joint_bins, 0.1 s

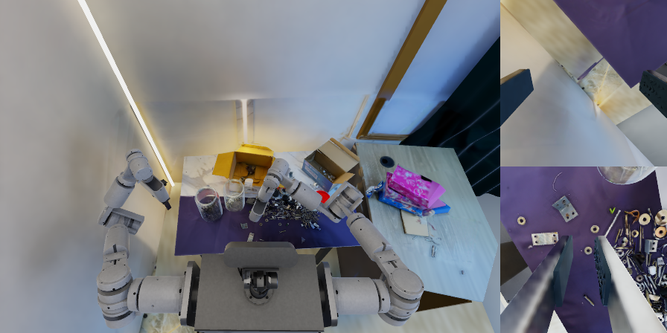R joints -25 103 36 -66 50 103 -6, 389 1 131, 5 17 -98, 93 -36 -2, 18. L joints -141 -67 123 -107 -62 132 -15, 413 421 206, -5 -3 -100, -65 -76 5, 94. Camera -109 20 1275, 55 0 -83, 1 -100 0

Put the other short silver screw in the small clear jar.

120 127 118 119 127 130 131 50 128 128 128 128 128 128 128 255
